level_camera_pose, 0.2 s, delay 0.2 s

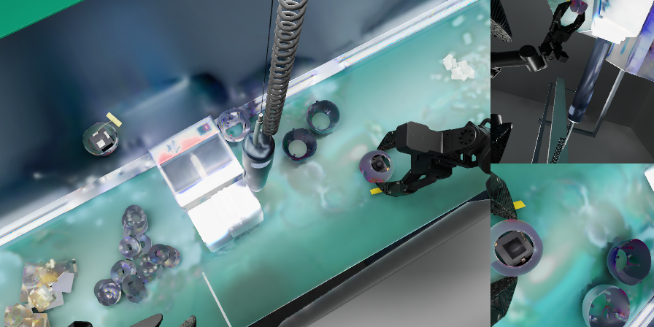R 281 939 217, -46 89 5, 11 0 99, 70. L -88 735 -58, 70 -24 67, -41 -91 11, 94. Camera 948, 0 97 23, 100 0 0
R570735304454589505511500599070 L478684236570476567459409511094

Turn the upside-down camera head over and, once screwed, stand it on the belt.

R570727305454589505511500599047 L478684236570476567459409511095
